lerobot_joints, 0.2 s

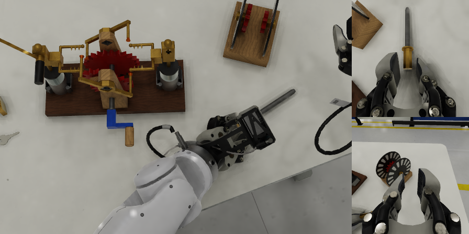R joints -99 -71 103 -112 -65 -13 26, 498 -324 204, 97 15 -21, 15 -99 0, 22. L joints 56 -83 -25 -67 87 -14 -11, 437 -154 20, 43 -75 -50, -88 -25 -39, 30. Camera 204 50 925, 30 -9 -95, -29 -96 0
{"right_j1.pos": -98.6, "right_j2.pos": -71.0, "right_j3.pos": 102.8, "right_j4.pos": -112.3, "right_j5.pos": -65.1, "right_j6.pos": -12.7, "right_j7.pos": 26.2, "right_grip.pos": 18, "left_j1.pos": 56.3, "left_j2.pos": -83.0, "left_j3.pos": -24.5, "left_j4.pos": -67.4, "left_j5.pos": 87.3, "left_j6.pos": -13.5, "left_j7.pos": -11.4, "left_grip.pos": 23}

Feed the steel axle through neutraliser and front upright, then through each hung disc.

{"right_j1.pos": -98.6, "right_j2.pos": -71.0, "right_j3.pos": 102.8, "right_j4.pos": -112.3, "right_j5.pos": -65.1, "right_j6.pos": -12.7, "right_j7.pos": 26.2, "right_grip.pos": 18, "left_j1.pos": 55.9, "left_j2.pos": -84.1, "left_j3.pos": -24.4, "left_j4.pos": -65.9, "left_j5.pos": 87.5, "left_j6.pos": -13.4, "left_j7.pos": -10.8, "left_grip.pos": 24}
